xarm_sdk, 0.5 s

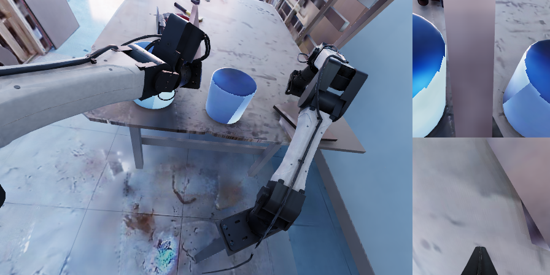R 426 -733 53, 36 -23 -90, -75 50 -43, 0. L 408 -223 197, 72 -51 -47, -50 -85 17, 11. Camera -28 -34 507, 51 -39 -77, -37 -91 21
right.set_servo_cartesian([426.1, -733.4, 53.0, -154.7, 0.4, -123.4])
right.set_gripper_position(0)
left.set_servo_cartesian([407.5, -222.7, 196.9, 159.9, -59.8, -12.7])
left.set_gripper_position(94)

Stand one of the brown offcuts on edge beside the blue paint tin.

right.set_servo_cartesian([426.3, -733.6, 53.1, -154.7, 0.4, -123.4])
left.set_servo_cartesian([417.2, -218.7, 111.3, 166.1, -60.9, -15.6])
left.set_gripper_position(0)
